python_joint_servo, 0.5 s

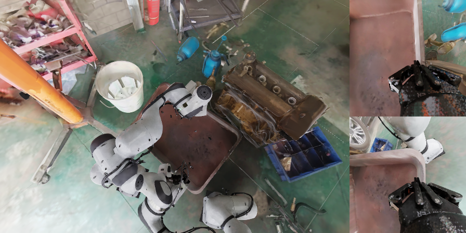R joints 18 -51 64 -140 12 81 -8, 54 -56 283, 24 -62 -75, -82 28 -49, 5. L joints 2 -9 -33 -118 9 121 75, 496 31 358, 27 9 -96, 89 -41 21, 5. Camera -4 0 1355, 36 12 -93, 31 -95 0
right.servo_j([0.316, -0.886, 1.124, -2.443, 0.213, 1.417, -0.135])
right.gripper.move(0.005)
left.servo_j([0.026, -0.150, -0.582, -2.058, 0.161, 2.107, 1.310])
left.gripper.move(0.005)

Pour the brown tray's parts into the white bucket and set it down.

right.servo_j([0.246, -0.811, 1.169, -2.612, 0.481, 1.732, -0.086])
right.gripper.move(0.000)
left.servo_j([-0.126, 0.372, -0.637, -1.812, 0.595, 1.964, 1.115])
left.gripper.move(0.000)
